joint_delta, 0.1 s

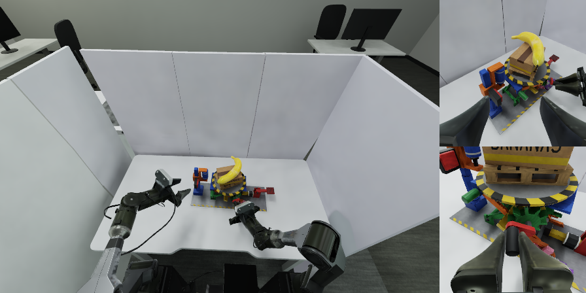R joints 57 102 -27 35 -46 -14, 288 -40 120, 79 44 -42, 49 -87 1, 16. L joints 9 57 -43 -62 51 82, 278 193 297, 65 -59 -48, -67 -74 0, 61. Camera -95 19 944, 68 4 -73, 5 -100 0

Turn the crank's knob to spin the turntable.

R481475507494506496495 L500500500500500500501
